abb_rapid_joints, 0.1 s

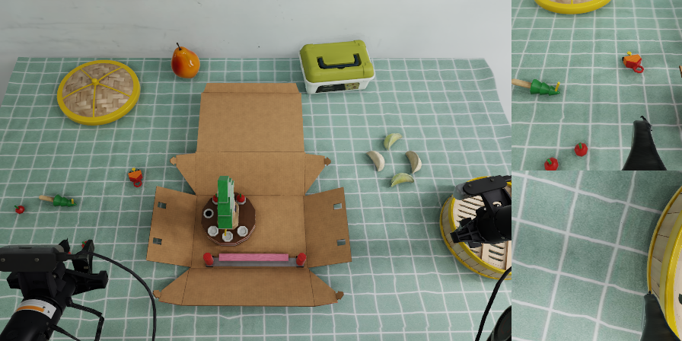R joints -35 88 -56 13 56 -56, 263 -433 94, 20 7 -98, 26 -97 -1, 30. L joints 1 24 -25 -1 35 2, 200 298 204, 85 0 -52, 0 -100 0, 35. Camera 0 -3 851, 47 0 -88, 0 -100 0
T_ROB_R: MoveAbsJ [-35.2,87.6,-56.4,12.5,56.1,-56.1], vmax, fine, tool0;
T_ROB_R: g_MoveTo 29.9;
T_ROB_L: MoveAbsJ [1.0,24.0,-25.0,-1.5,35.2,1.9], vmax, fine, tool0;
T_ROB_L: g_MoveTo 35.0;

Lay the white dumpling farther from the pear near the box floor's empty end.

T_ROB_R: MoveAbsJ [-35.1,87.1,-56.9,11.4,56.9,-55.2], vmax, fine, tool0;
T_ROB_R: g_MoveTo 30.2;
T_ROB_L: g_MoveTo 35.8;
